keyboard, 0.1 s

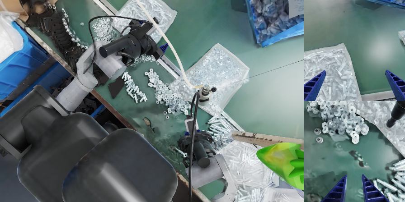R 141 1119 -33, -9 89 45, 96 -4 26, 27. L 15 1058 339, 64 58 51, 62 1 -78, 103. Camera 1171, -1 100 7, 100 1 0

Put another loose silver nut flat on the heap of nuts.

R> a19 f5 w10 i3 e1 j1
